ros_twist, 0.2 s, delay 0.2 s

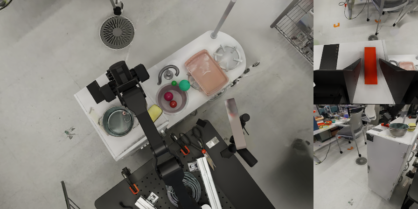R 583 -63 22, 54 -3 -84, -4 -100 1, 43. Camera 280 -25 1146, 12 -8 -99, -56 -83 0

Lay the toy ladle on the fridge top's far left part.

twist: {linear: {x: -0.097, y: 0.050, z: 0.123}, angular: {x: 0.13, y: 0.06, z: -0.35}}
gripper: {position: 0.037}
